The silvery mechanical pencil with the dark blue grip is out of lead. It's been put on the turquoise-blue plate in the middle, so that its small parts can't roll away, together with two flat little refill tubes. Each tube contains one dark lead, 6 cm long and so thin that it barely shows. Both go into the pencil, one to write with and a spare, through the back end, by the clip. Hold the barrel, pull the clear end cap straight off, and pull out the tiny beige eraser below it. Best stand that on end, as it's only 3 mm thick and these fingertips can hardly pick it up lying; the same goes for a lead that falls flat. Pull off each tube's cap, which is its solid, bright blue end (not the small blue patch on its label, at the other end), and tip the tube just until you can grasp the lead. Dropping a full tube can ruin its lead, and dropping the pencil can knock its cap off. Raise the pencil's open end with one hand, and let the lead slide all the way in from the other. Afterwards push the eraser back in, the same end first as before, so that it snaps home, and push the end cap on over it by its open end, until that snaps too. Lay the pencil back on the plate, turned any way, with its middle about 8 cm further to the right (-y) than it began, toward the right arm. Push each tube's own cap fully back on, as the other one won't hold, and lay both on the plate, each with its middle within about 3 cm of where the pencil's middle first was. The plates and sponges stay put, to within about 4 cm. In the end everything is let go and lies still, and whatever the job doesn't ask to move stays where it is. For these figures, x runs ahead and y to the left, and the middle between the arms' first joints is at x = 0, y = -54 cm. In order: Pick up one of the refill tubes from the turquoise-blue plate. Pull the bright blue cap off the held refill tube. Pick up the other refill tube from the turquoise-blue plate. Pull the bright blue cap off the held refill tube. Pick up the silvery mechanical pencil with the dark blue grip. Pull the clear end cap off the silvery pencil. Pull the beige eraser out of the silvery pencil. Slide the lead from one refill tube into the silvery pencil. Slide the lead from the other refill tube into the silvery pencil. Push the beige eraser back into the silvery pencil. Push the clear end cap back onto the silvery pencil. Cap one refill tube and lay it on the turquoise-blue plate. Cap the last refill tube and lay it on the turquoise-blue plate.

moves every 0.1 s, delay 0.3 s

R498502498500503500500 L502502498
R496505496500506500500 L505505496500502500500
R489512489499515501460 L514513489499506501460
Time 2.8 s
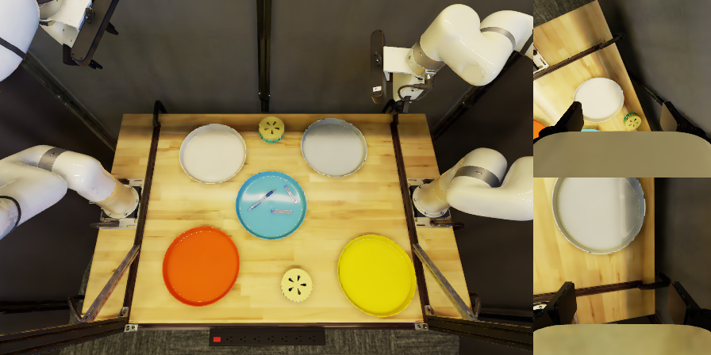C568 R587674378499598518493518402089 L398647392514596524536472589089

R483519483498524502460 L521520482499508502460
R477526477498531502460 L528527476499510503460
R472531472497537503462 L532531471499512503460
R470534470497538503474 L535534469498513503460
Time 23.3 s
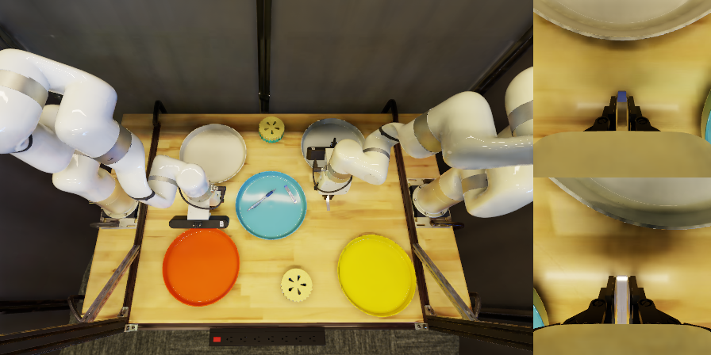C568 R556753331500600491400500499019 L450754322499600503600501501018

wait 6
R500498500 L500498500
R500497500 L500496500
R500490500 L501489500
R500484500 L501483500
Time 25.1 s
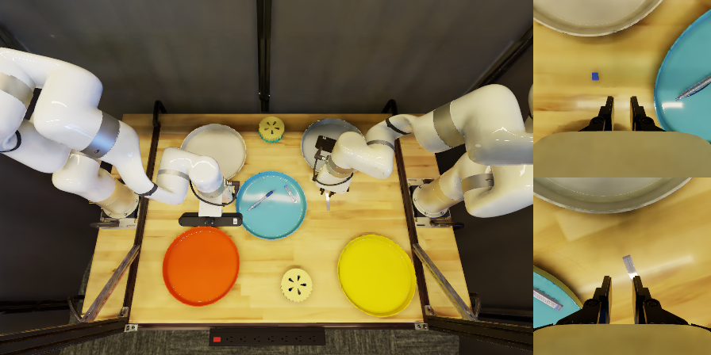C568 R551742331496600491412500548021 L467736320499600503600501501019

R485499497500540500500 L525490496
R484499496500540500500 L514495498
R484499497500541500500 L505498499
R484499497500540500500
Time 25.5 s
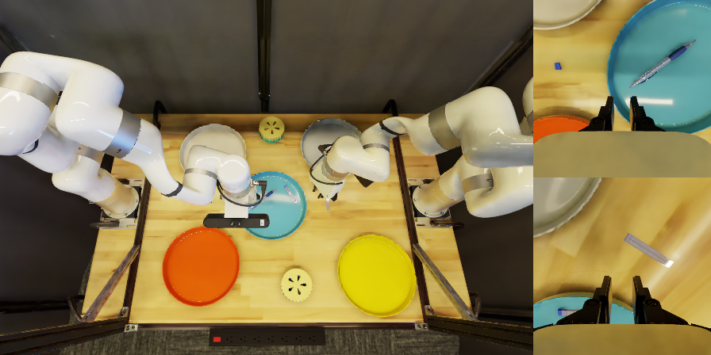C568 R544742330491600496460500592021 L482730317499600503600501501019

R484498497500540500500
R484498497500540500500
R484499497500540500500
R483499497500540500500
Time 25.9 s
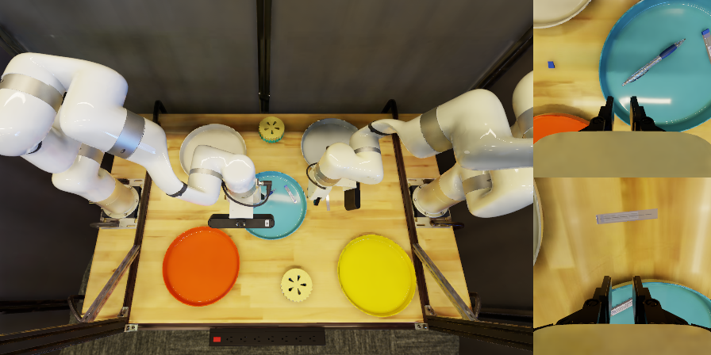C568 R538741329491600502524500597021 L483730317499600503600501501019

R484501497500535500500
R484504497500530500500
R485511497500519500500
R485515497500508500500
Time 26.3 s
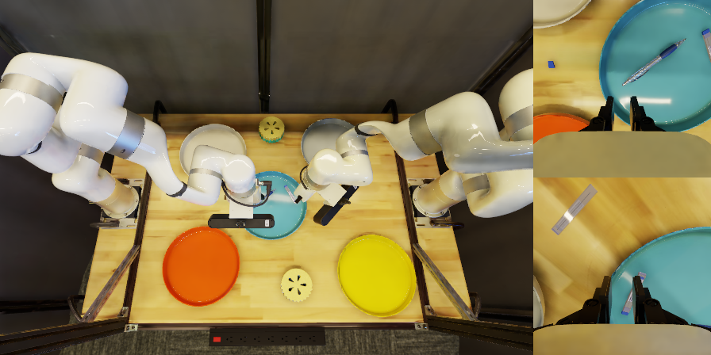C568 R532740328493600507576501565021 L483730317499600503600501501019

R491513497500503499500
R494509498
R497504499
hold
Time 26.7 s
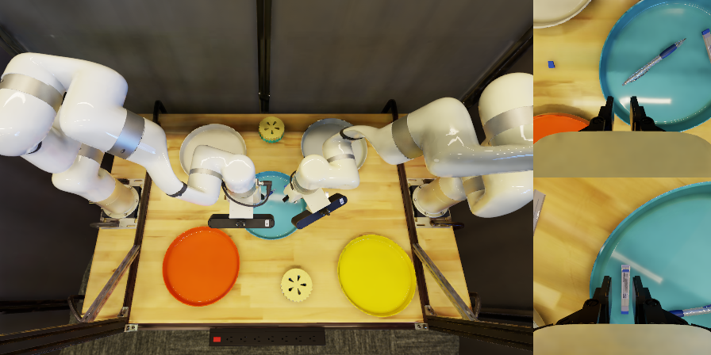C568 R526745327496600508587500549021 L483730317499600503600501501019

hold
hold
R500503499
R500507499
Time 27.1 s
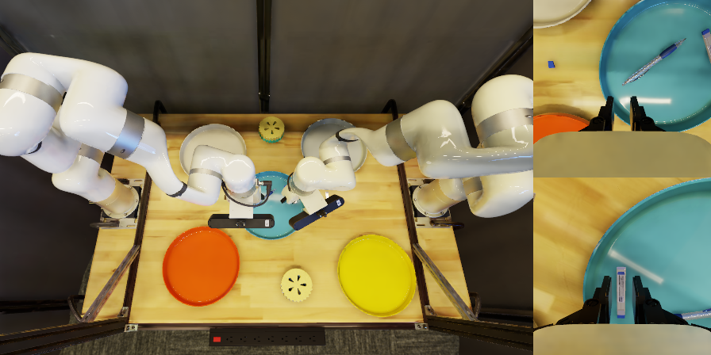C568 R526746327496600508587500549021 L483730317499600503600501501019

R500512500
R500515500
R501512500
R501508500
R500504500
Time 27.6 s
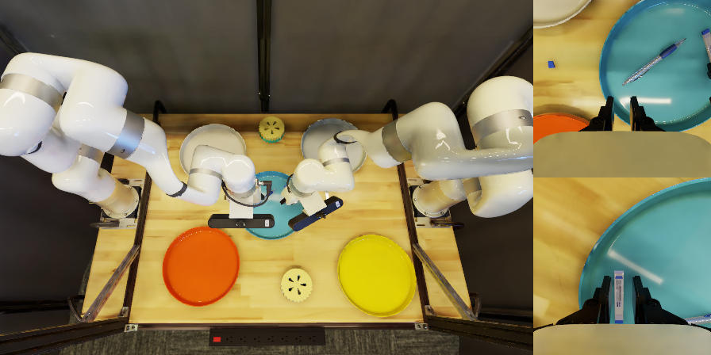C568 R525750326495600508587500550021 L483730317499600503600501501019

R501503501
R500501501500500500495
R500501501500500500495
R501501500500500500489
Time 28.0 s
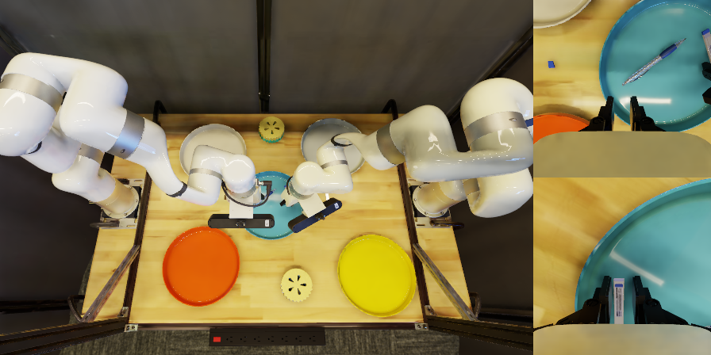C568 R525752326495600508587500550021 L483730317499600503600501501019

R501500500500500500491
R500500500500500500492
R500500500500500500494
R500500500500500500495
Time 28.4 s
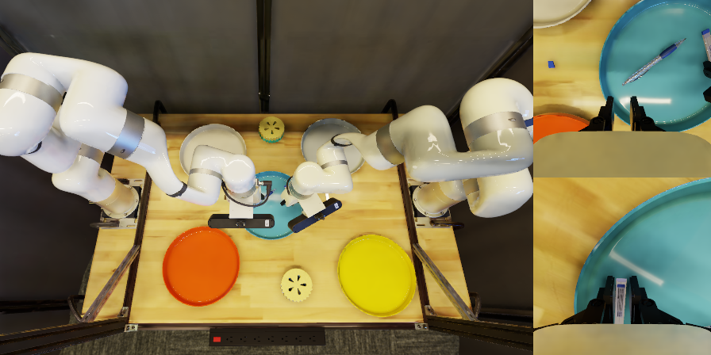C568 R525753326495600508587500550010 L483730317499600503600501501019

R500500500500500500495
R500500500500500500505
hold
hold
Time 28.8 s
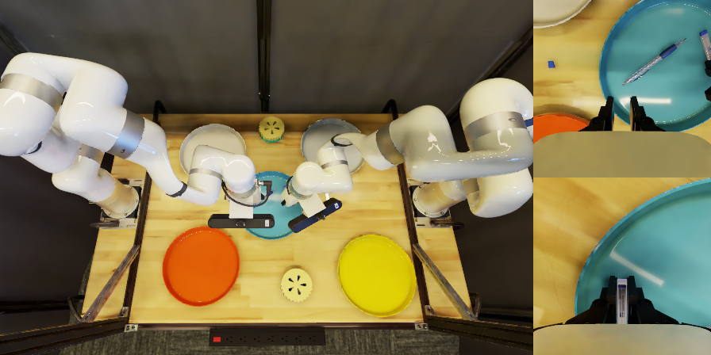C568 R525753326495600508587500550010 L483730317499600503600501501019

hold
R500499500
R500497500
R500489500
R500483500
R498476501500496501500
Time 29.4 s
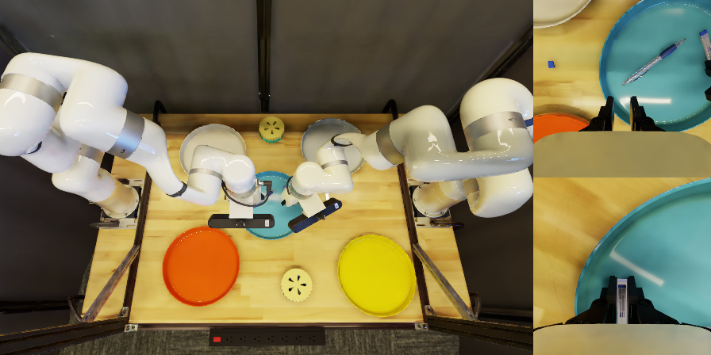C568 R525752326495600508587500550010 L483730317499600503600501501019

R497472501500491501500
R494474502500478501500
R493480504500467501500
R493486506500463500500
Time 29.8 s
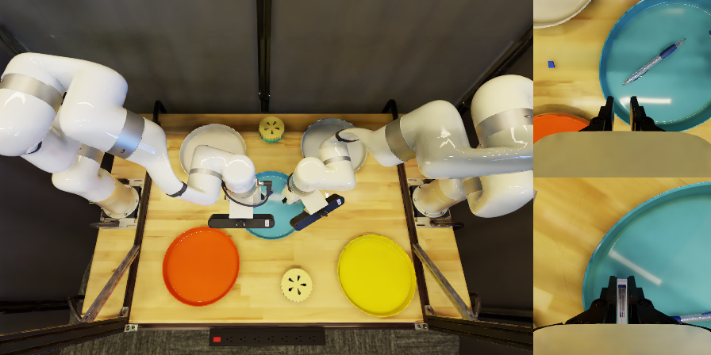C568 R526744327495600508583500556010 L483730317499600503600501501019

R493489507500459500500
R492489507500458501500
R492489507500459501500
R492489506500459500500
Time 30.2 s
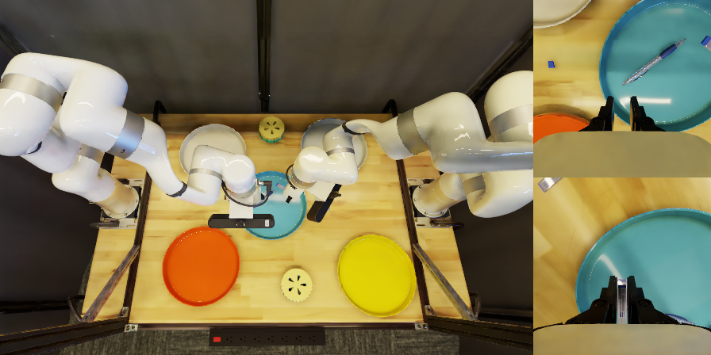C568 R523737329492600503537500593010 L483730317499600503600501501019

R491489507500459500500
R491489507500458501500
R492490507500459500500
R492490506500459500500 L503499499
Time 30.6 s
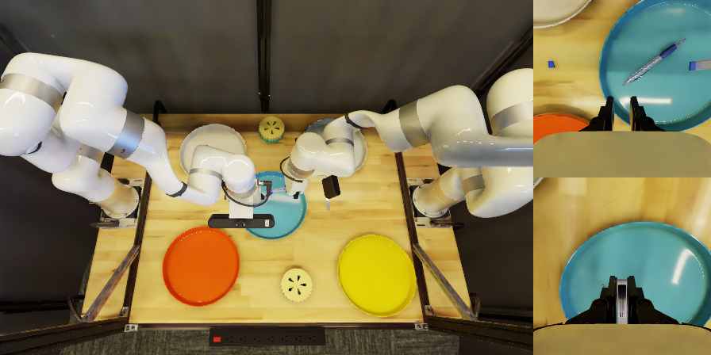C568 R519733332491600497471500596010 L483730317499600503600501501019

R490489507499458501500 L507499499
R491489507500459500500 L519496495
R491490507500461500500 L528494492
R492492505500466500500 L538492491
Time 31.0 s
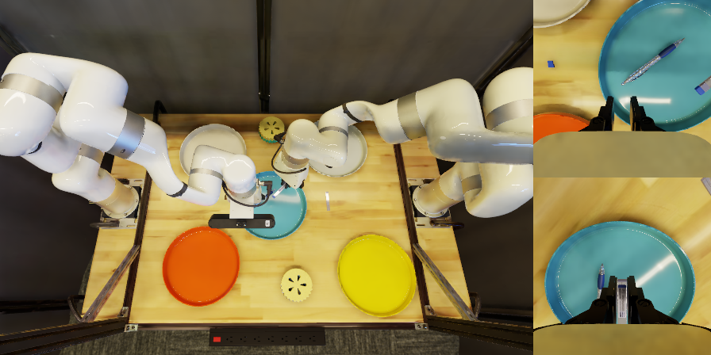C568 R516729335495600492417500556010 L485729317499600503600501501019

R493493505500473501500 L543492491
R496495503500484501500 L542494496
R498497502500493500500 L538497501
R499499500500496500500 L530499506
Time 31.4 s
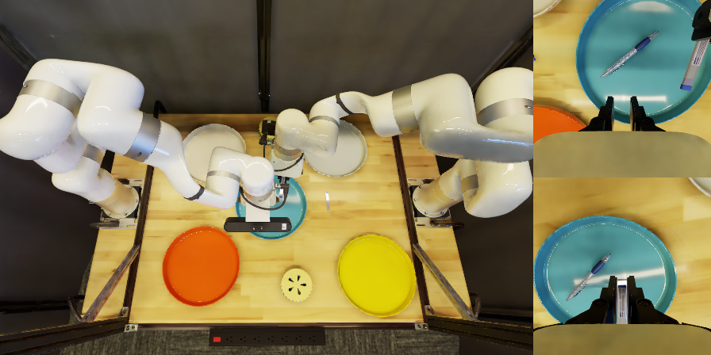C568 R514725337499600491400500505010 L499726313499600503600501501019

L524500508
L514501510
L507501510
L502501508
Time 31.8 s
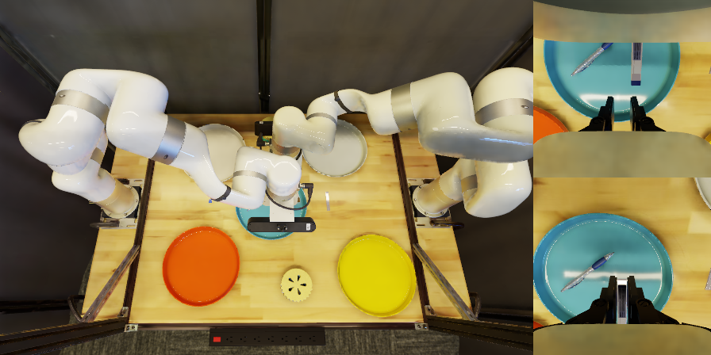C568 R513724337500600491400500499010 L512725315499600503600501501019

L501501506
L500501505
L500501504
L500501502500500500495
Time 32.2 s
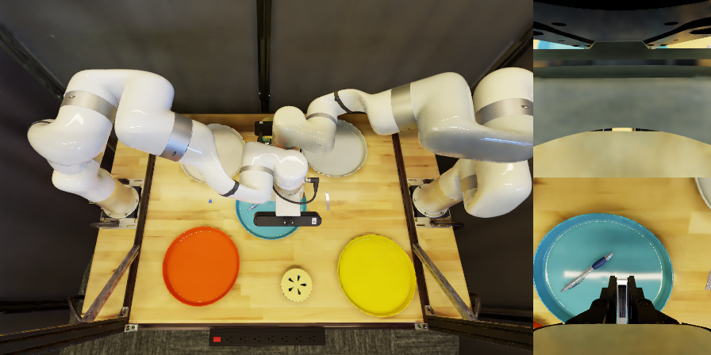C568 R513724337500600491400500499010 L513725318499600503600501501019

L500501500500500500495
L500501500500500500490
L500501501500500500492
L499501500500500500493
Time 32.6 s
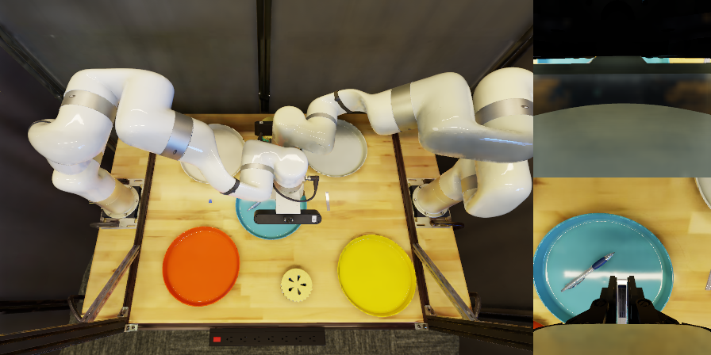C568 R513724337500600491400500499010 L513725319499600503600501501016

L500500500500500500495
L500500500500500500495
L500500500500500500495
L500500500500500500505
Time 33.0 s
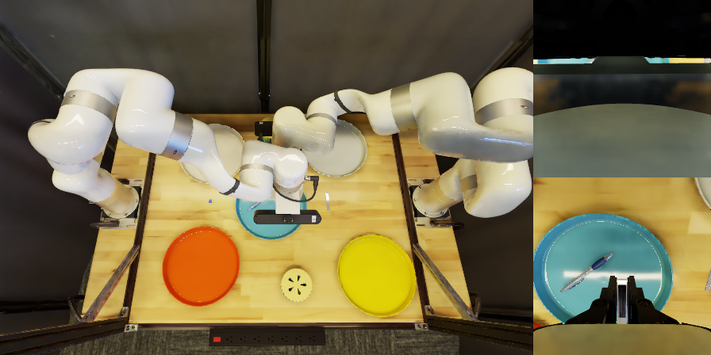C568 R513725337500600491400500499010 L513725319499600503600501501009

hold
hold
hold
L500500499
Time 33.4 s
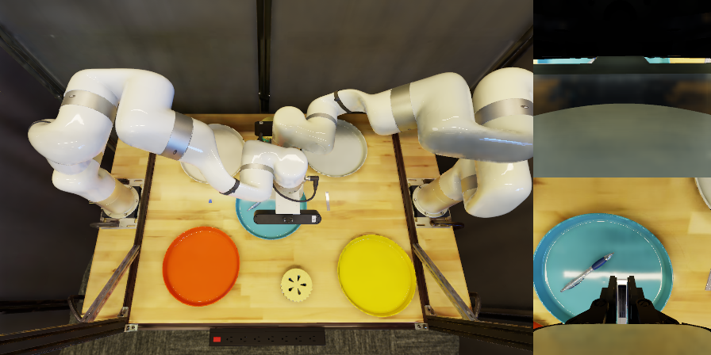C568 R513725337500600491400500499010 L513725319499600503600501501009

L500500498
L500500494
L500500491
L500500491
L500500493
L500500496
hold
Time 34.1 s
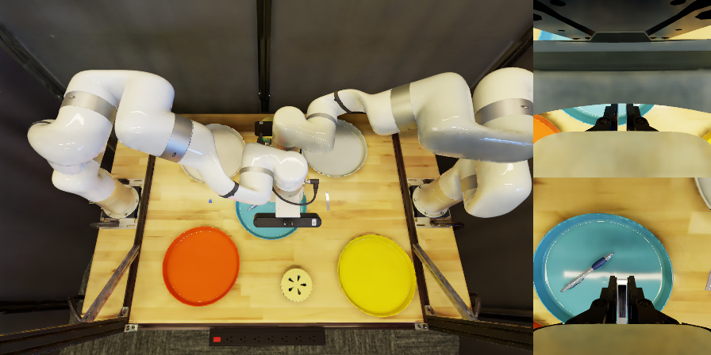C568 R513725337500600491400500499010 L513725316500600503600500501009

hold
hold
R504502500 L496502501
R507504499 L492503501
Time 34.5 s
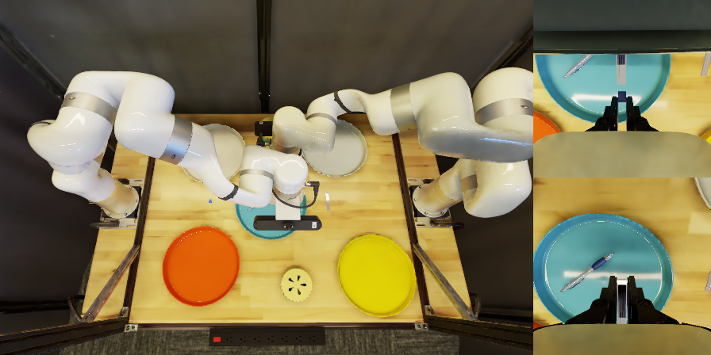C568 R513725337500600491400500499010 L513725315499600503600501501009

R519511497 L477507503
R529516495 L465510504
R542522492 L451515506
R550526491 L444517507
R552528491 L439519508
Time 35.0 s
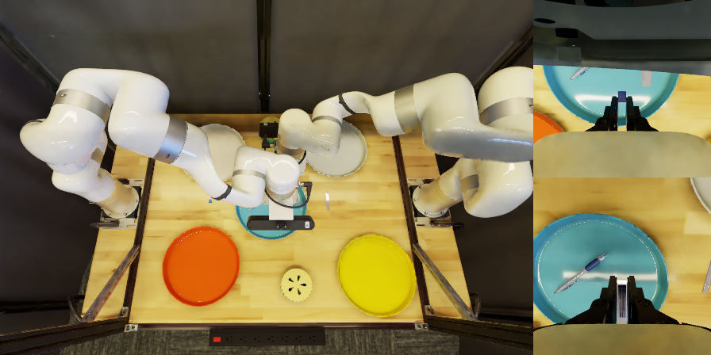C568 R519728336499600491400499499010 L505728316500600503600500501009

R552529491 L437519508
R541530493 L439519507
R530530495 L440519507
R519528496 L451523506
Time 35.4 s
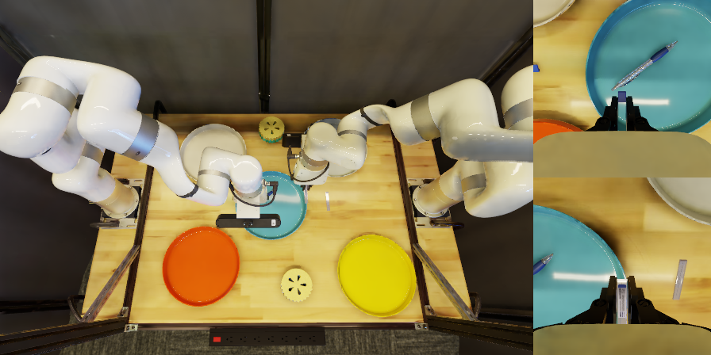C568 R538739333499600491400498499010 L482736319500600503600500501009

R512526497 L463526505
R506518499 L477526503
R505512499 L486526501
R502506500 L493520500
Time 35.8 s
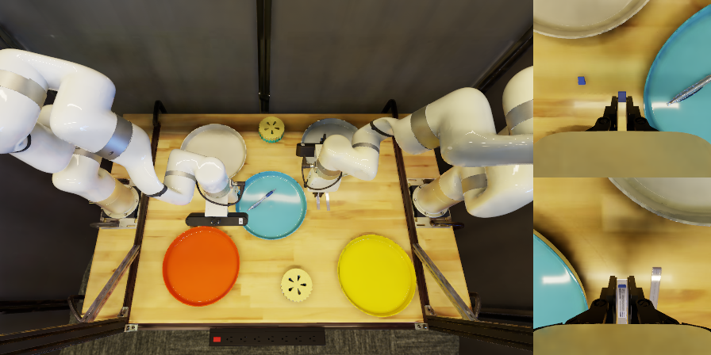C568 R546750331499600491400498499010 L462745322500600503600500501009

R502504500 L495513500
R501502500 L498506501
L499503501
R501500500500500499514 L500501500500500500514
